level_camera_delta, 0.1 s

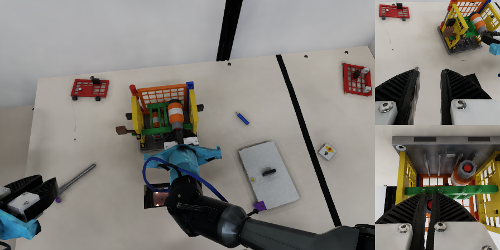R -19 593 244, -9 61 79, -99 1 -12, 6. L -267 486 101, 36 63 69, 93 -27 -24, 22. Camera 686, 0 91 42, 100 0 0

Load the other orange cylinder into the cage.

R497504506499499499498 L500500500500500500501
